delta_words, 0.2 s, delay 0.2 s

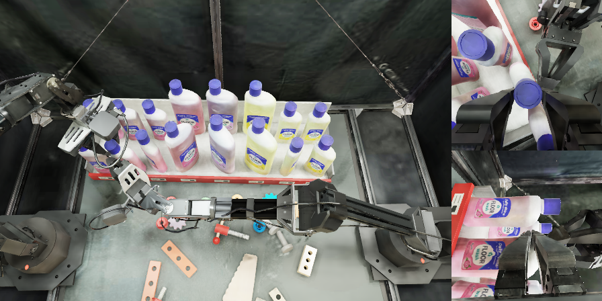R -304 721 325, -80 10 59, -8 -99 7, 0. L -295 691 351, 31 94 -17, -45 -1 -89, 29. Camera 875, -1 90 44, 100 2 0

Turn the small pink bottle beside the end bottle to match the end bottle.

R right 3 down 13 near 3 cw 1 tipright 2 L left 2 away 1 tipaway 0 close 29
